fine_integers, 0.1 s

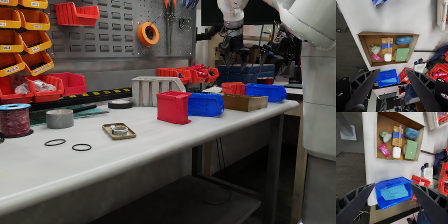R 336 -499 161, 34 0 -94, 94 -2 34, 82. L 425 -320 180, 15 -45 -88, 98 -5 19, 62. Camera -127 840 239, 61 -76 -20, -78 -63 0
33642,-49883,16122,20573,20081,3673,8173,42533,-31956,18031,19862,18005,-2756,6158

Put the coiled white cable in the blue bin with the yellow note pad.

33641,-49862,16123,20573,20067,3678,8252,42900,-31662,18246,19883,17877,-2694,6234
